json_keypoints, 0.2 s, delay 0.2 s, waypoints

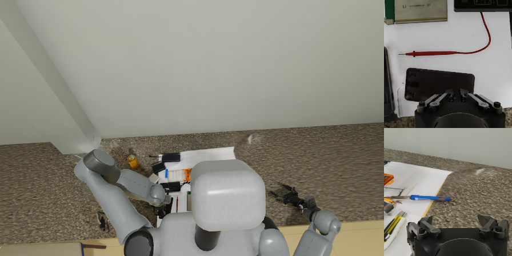R 300 -461 161, 77 28 -58, 36 -93 3, 89. L 251 213 15, 0 -6 -100, -100 8 0, 12. Camera -130 33 1248, 65 -2 -76, -6 -100 -3
{"right": {"points": [207.6, -494.6, 230.7, 279.9, -410.4, 159.5, 319.3, -512.4, 162.8]}, "left": {"points": [251.0, 219.8, 134.4, 234.4, 213.8, 14.6, 266.7, 211.3, 14.7]}}

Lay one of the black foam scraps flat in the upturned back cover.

{"left": {"points": [259.7, 233.2, 139.9, 236.2, 227.6, 20.1, 281.9, 224.1, 20.1]}}
